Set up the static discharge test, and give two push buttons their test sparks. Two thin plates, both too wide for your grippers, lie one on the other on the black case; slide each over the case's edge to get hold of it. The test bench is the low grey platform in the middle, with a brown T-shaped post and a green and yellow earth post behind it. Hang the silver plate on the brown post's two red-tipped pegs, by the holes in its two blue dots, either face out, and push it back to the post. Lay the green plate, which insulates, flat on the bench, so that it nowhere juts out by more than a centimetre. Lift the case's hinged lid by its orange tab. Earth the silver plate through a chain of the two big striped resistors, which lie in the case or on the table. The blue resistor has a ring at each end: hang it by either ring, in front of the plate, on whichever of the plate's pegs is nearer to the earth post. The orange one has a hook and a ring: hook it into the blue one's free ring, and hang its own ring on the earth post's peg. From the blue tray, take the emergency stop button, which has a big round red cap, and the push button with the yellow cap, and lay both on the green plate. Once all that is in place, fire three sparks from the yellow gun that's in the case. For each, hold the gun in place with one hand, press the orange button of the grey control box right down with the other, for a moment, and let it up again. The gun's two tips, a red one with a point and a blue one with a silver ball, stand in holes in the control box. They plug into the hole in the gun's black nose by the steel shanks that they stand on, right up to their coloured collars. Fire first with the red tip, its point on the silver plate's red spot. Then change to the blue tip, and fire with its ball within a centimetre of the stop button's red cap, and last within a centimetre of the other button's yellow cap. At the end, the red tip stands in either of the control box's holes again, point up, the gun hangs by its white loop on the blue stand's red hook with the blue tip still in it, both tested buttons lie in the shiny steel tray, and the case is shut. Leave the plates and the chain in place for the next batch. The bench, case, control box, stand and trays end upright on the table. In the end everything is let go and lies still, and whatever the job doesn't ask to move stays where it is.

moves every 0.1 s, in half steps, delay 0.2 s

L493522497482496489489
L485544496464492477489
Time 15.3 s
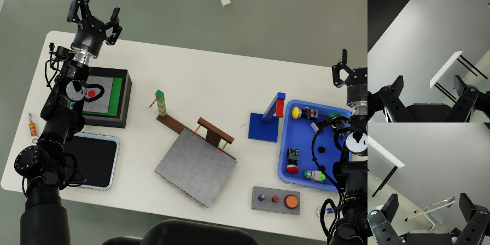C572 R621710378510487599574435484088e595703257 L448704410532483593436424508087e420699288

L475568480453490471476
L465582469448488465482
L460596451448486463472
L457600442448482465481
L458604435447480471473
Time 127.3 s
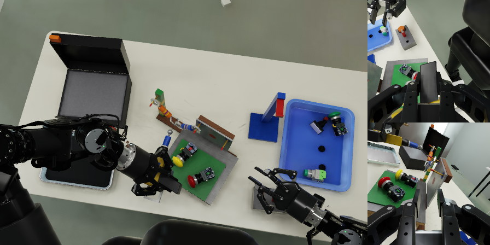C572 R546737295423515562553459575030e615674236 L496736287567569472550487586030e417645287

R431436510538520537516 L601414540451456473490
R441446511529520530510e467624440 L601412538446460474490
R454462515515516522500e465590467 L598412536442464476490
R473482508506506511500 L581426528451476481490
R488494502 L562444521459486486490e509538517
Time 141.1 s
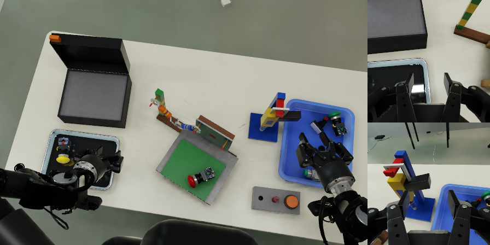C572 R588734321484545588598518509059e608705201 L449766315522582553404508528056e397663280

L641470469495546495500
L640472465495548495500
L638476463495550495500
L640480463497552496500
L638490463501552496500
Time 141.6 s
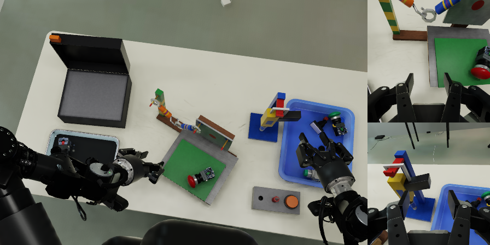C572 R588734321484545588598518509059e608705201 L483759307543583534422515561056e412661290

L638496461501554496500
L611508469502544498500
L591512484506532497500
L547510491504516497500
L515504494
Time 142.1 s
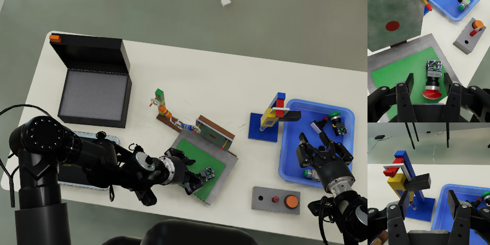C572 R588734321484545588598518509059e608705201 L514758298556582513454517587056e432662297

hold
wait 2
L504512501
L508522501
L508530501
L508530501
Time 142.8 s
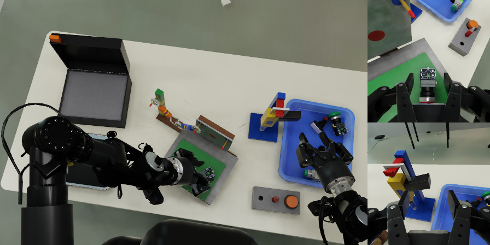C572 R588734321484545588598518509059e608705201 L519761298557581512459516590056e437665298

L508530501
L510528501
L506518499500502502460
L502506500500502502460
L500500500500500500460
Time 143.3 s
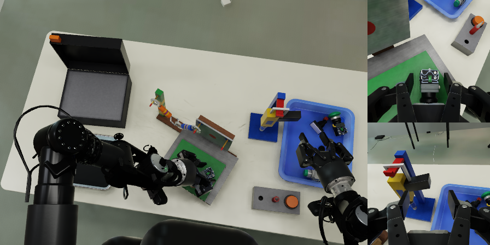C572 R588734321484545588598518509059e608705201 L521767298557581512459516590050e440670298

L500500502500500500465
L500500502500500500465
L500500502500500500465
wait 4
L488470498
L475440498
L432452516504490501490
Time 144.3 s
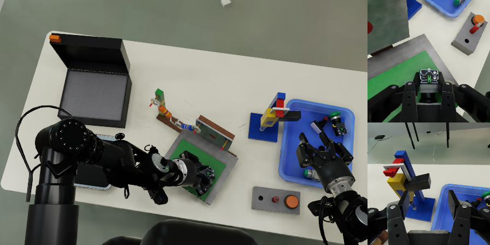C572 R588734321484545588598518509059e608705201 L520767298557582511459517590035e439669298

L392480532509480505490
L362506537507474509490
L362510539507474507490
L358520539507472509490e402502464
L356526538507470509490e407510459
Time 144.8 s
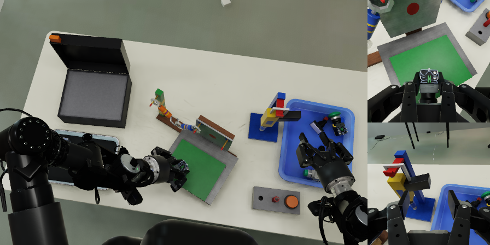C572 R588734321484545588598518509059e608705201 L498761303551583521448510585035e423661294

L355534532507470509490
L357538531509470509490
L358540527509470509490
L354540526509472509490
L356538524507474507490
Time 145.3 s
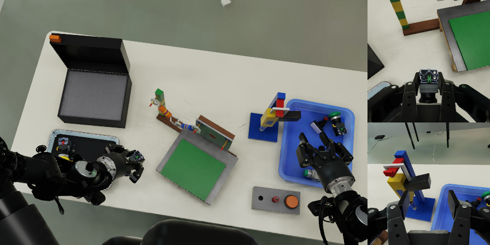C572 R588734321484545588598518509059e608705201 L463769312538584539429499571035e404663285

L356534524507474507490
L402542521507482505490e474530478
L446554516503490504490e496544501
L484546504
L496534499
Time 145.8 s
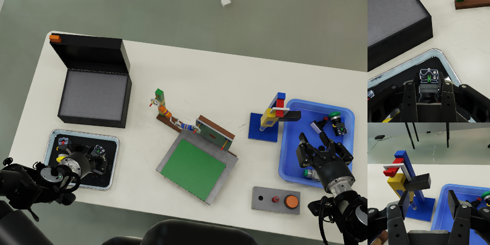C572 R588734321484545588598518509059e608705201 L433779319525582551417490556035e394667278

L504516499500500500517
L502506500500500500517
L502502500500500498515
hold
hold
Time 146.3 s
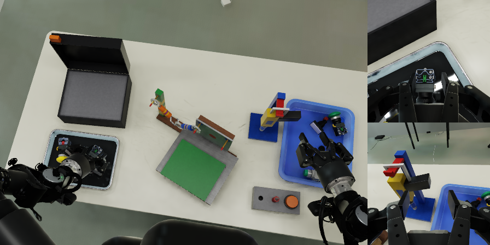C572 R588734321484545588598518509059e608705201 L432784319524583551417490555049e396672280

hold
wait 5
L497470490
L493440483
L485416524506494499494
L480408568512488496494
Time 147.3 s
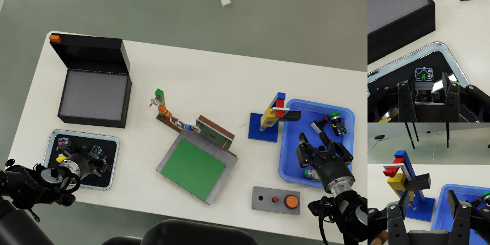C572 R588734321484545588598518509059e608705201 L432781317525583551417491555051e394669278

L477406601513488494489
L474408609513488494493
L467402618514488496490
L468402612512490496493
L468398612514490496490
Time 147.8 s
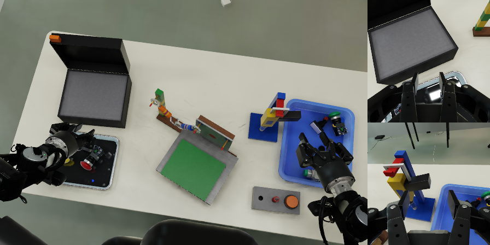C572 R588734321484545588598518509059e608705201 L426760335523578558412491547039e390658270

L470400610512490498493
L468402610512490498490
L472402609512490496493e515496518
L470408610511486494490e520502527
L468416608511484494493
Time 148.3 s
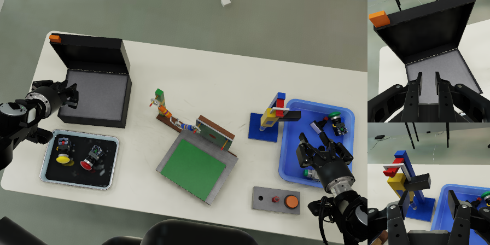C572 R588734321484545588598518509059e608705201 L418736362519572566408490537024e391653270

L468430612511480494480
L473434619513476490483
L483468602512474488493
L490498582512472488500
L498514541505486493500
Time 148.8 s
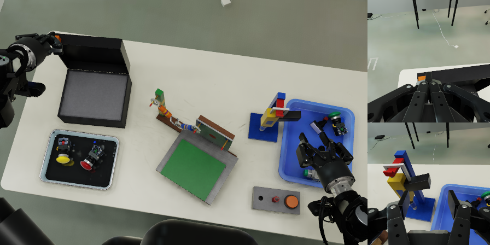C572 R588734321484545588598518509059e608705201 L409717390512563577402496518000e399655280

L504510512
hold
hold
hold
hold
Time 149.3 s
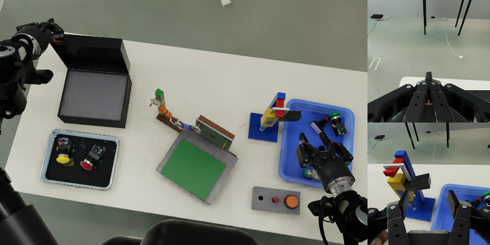C572 R588734321484545588598518509059e608705201 L408717398507559580400500509000e405660286

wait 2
L500514498
L500528498
L501536496
L503534495
L498520460502500500500
L495506426
L488506405
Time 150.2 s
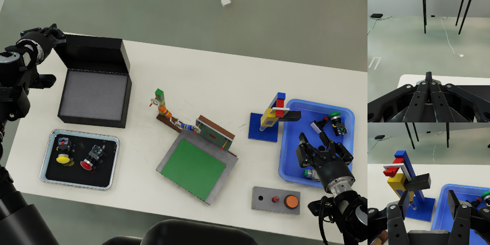C572 R588734321484545588598518509059e608705201 L409723396507559580400499510000e403661285

L486512403502498498500
L486522405
L488530407502500498500
L489540411
L487550413502498498500
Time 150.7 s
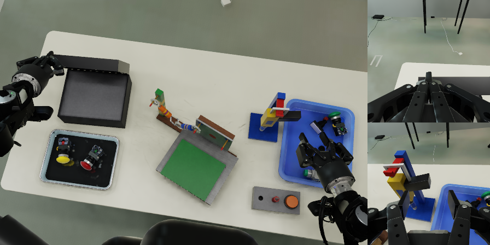C572 R588734321484545588598518509059e608705201 L407726375507557582400499510000e390656270

L488560417e476516461
L488568421e482518472
L489578427500500500500
L488584435
L493594442
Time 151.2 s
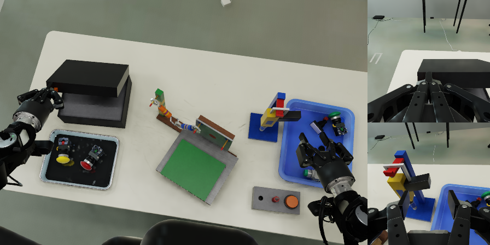C572 R588734321484545588598518509059e608705201 L405738356508554584400499510000e384659261

L497594452498500498500
L499588466
L498580476498500500500
L502560486
L502544490
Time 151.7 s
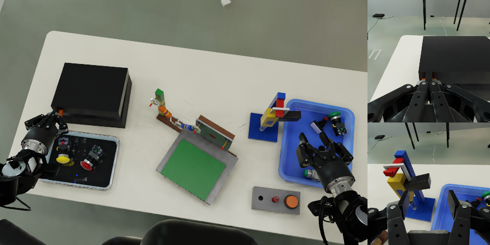C572 R588734321484545588598518509059e608705201 L404758346508553585400500510000e386667267

L501522496
L502508500
hold
L502504498
L502504498
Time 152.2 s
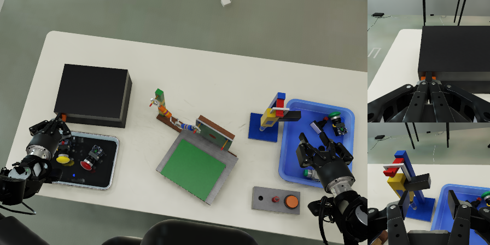C572 R588734321484545588598518509059e608705201 L404765344508553585401499510000e387672269

L502504498
L502504498
L502504498
L502504498
L502504498
L502504498
L502504498
L502504498
L501480490500500500514
L499458480500500500508
L493434469502498500533
L490422461502498500527
L490424461500498498540
L487430468502496500528
L491456483504496499517
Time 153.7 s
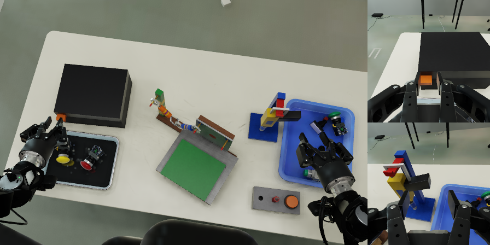C572 R588734321484545588598518509059e608705201 L404754337509554584401499511037e384663261

L493482495
L498496500
hold
hold
hold
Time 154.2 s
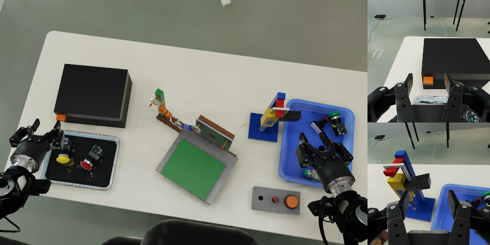C572 R588734321484545588598518509059e608705201 L403747333508553585400500510059e381658252

hold
hold
hold
hold
hold
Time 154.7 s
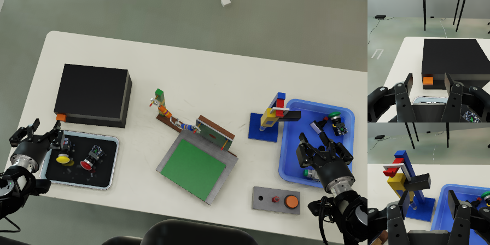C572 R588734321484545588598518509059e608705201 L403746333508552585400500510059e381658252

hold
hold
hold
hold
hold
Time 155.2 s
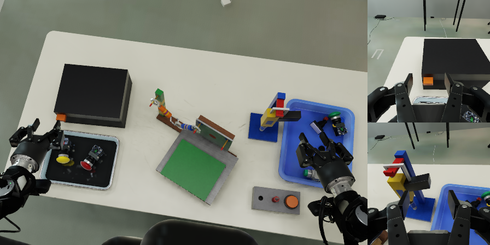C572 R588734321484545588598518509059e608705201 L403746333508552585400500510059e381658252

done
